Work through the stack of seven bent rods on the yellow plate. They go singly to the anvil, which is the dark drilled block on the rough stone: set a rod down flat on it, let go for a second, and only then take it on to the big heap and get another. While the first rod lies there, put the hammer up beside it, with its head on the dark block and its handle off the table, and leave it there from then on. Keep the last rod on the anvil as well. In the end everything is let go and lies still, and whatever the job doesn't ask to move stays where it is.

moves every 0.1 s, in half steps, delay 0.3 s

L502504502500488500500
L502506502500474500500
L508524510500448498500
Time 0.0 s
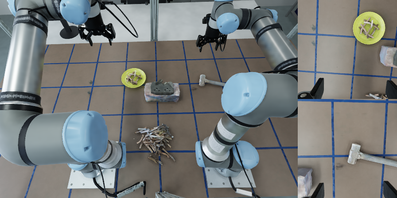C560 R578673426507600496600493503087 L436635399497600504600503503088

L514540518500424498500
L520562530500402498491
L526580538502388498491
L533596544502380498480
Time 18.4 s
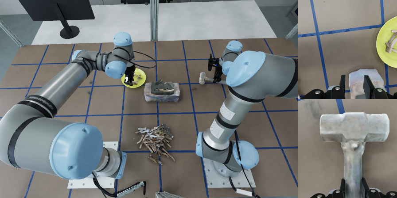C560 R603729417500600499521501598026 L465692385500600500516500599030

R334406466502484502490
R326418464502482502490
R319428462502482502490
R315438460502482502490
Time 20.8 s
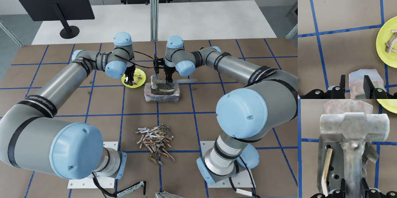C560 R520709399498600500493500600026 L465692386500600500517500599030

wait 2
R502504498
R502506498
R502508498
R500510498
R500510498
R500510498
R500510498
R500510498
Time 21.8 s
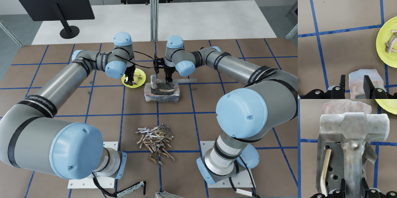C560 R520709399497600500493499600026 L465692386500600500517500599030

R502510498
R502512498
R502512498
R502512498
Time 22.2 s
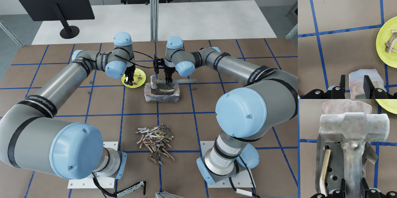C560 R520710399497600500493499600026 L465692386500600500517500599030

R500512498
R500510498
R500510498
R500510498
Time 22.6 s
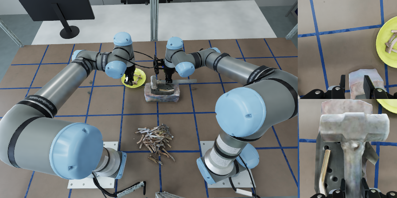C560 R520711399497600500493499600026 L465692386500600500517500599030

R502508498
R502508496
R502510496
R500510498
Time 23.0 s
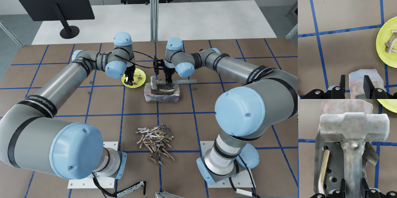C560 R520712399497600500493499600026 L465692386500600500517500599030

R500510498
R500510498
R500510498
R502510498
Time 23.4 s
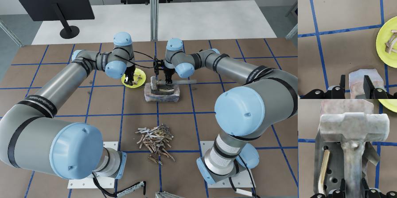C560 R520713399497600500493499600026 L465692386500600500517500599030

R502510498
R502510498
R502510498
R502510498
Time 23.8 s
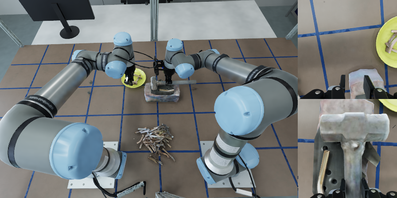C560 R520714399497600500493499600026 L465692386500600500517500599030

R500510498
R500508498
R500500500
hold
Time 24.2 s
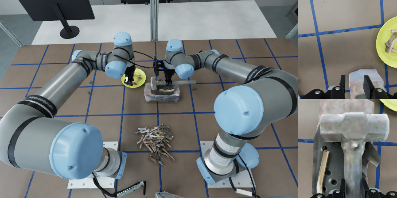C560 R520714399497600501493499600026 L465692386500600500517500599030

R500498500
hold
hold
hold
hold
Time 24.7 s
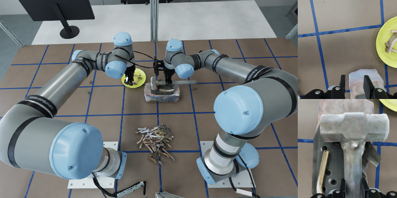C560 R520714399497600500493499600026 L465692386500600500517500599030

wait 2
R502500498502500500516
R502500498502500500516
R500500498502500500516
R500500498500500500516
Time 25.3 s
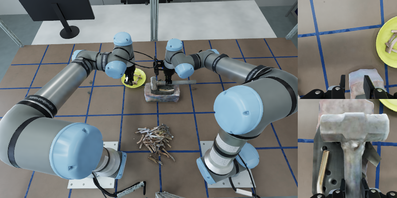C560 R520714400497600500493500600026 L465692386500600500517500599030

R500478498500500500511
R500456498
R524424496
R548398495
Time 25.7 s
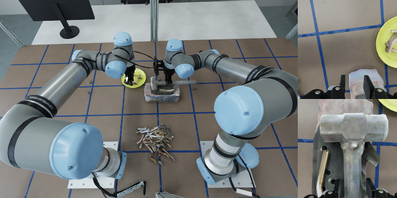C560 R520714400497600501493499600042 L465692386500600500517500599030

R594390493
R634390488
R666398486 L520502502
R688408482 L540504501
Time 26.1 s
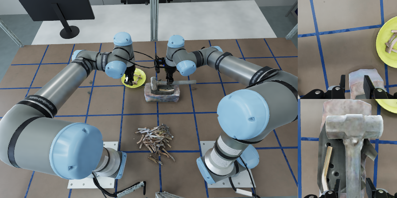C560 R523705399498600501493499600042 L465692386500600500517500599030

R700418477 L586510501
R706424477 L626514502
R708428477 L660518502
R710432475 L684522502
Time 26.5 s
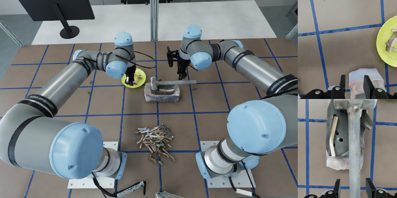C560 R546691397498600501493499600042 L470693386500600500516500599030

R708436477 L698526501
R704440477 L704528501
R674450480 L702532499
R644460482 L698536499
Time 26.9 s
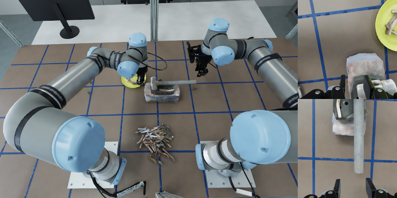C560 R571683395498600501493499600042 L490695386500600500516500599030

R596472489 L664540500
R560482493 L632540498
R532490496 L588532499
R516494498 L554522499
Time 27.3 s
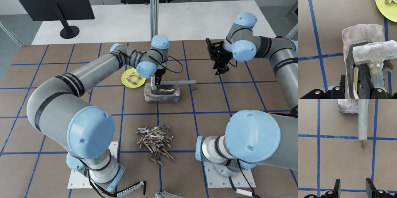C560 R590678393498600501493499600042 L513699386500600500516500599030

R508496500 L530512500
L516506500
L508502500
hold
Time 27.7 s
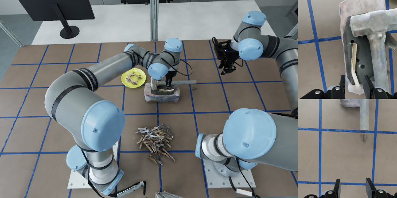C560 R592677392498600501493499600042 L521702386500600500516500599030

hold
L494498502
L494498500
L494498500
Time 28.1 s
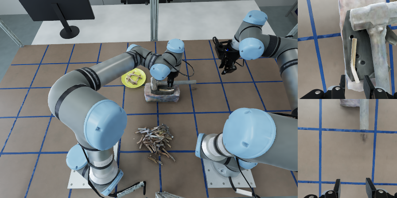C560 R593676393497600501493499600042 L522703386500600500516500599030

L494498500
L496498500
hold
hold
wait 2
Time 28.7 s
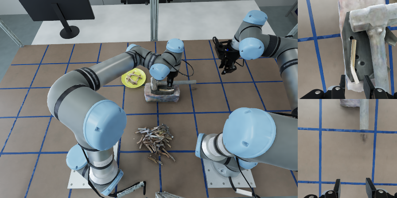C560 R593676393497600501493499600042 L522702386500600500517500599030

hold
L496522500
L490542500
L488564502
L484582502
L488578502
L492570502
L496550500
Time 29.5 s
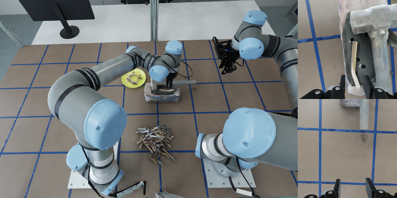C560 R593677393497600501493499600042 L520708386500600500516500599030

L498534500
L498520500
L500512500
L500508500500500500470
